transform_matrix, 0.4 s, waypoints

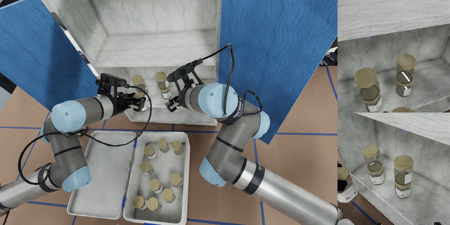R 578 -86 331, 56 43 -71, 61 -79 0, 72. L 577 72 331, 67 -28 -68, -39 -92 0, 47. Camera 149 -198 923, 51 20 -84, 10 -98 -18
right matrix: 0.565 0.610 0.555 0.578 0.431 -0.792 0.432 -0.086 0.703 -0.004 -0.711 0.331; gripper: 0.072
left matrix: 0.630 -0.388 0.673 0.577 -0.264 -0.922 -0.284 0.072 0.731 0.001 -0.683 0.331; gripper: 0.047

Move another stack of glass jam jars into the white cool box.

right matrix: 0.564 0.610 0.557 0.578 0.431 -0.793 0.431 -0.087 0.704 -0.003 -0.710 0.331
left matrix: 0.600 -0.475 0.644 0.470 -0.322 -0.880 -0.349 -0.013 0.732 0.002 -0.681 0.236; gripper: 0.007
